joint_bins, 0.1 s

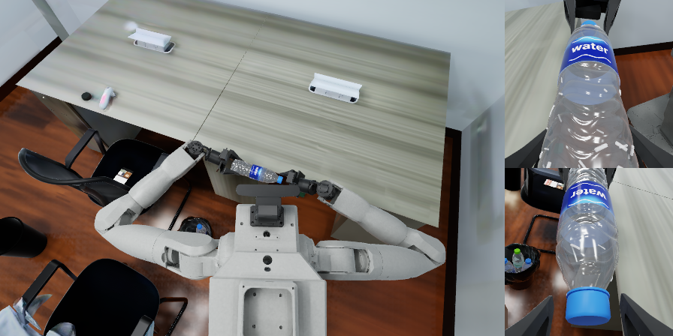R joints -8 -69 20 148 -47 -33 16, 354 -65 93, 39 82 -41, 92 -30 26, 54. L joints 41 68 -47 -118 51 4 65, 413 116 94, -24 -91 -33, -94 31 -17, 59. Camera -151 24 1142, 47 3 -88, 3 -100 -2

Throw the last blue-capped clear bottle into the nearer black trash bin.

128 128 128 128 128 128 128 172 128 128 128 128 128 128 127 53
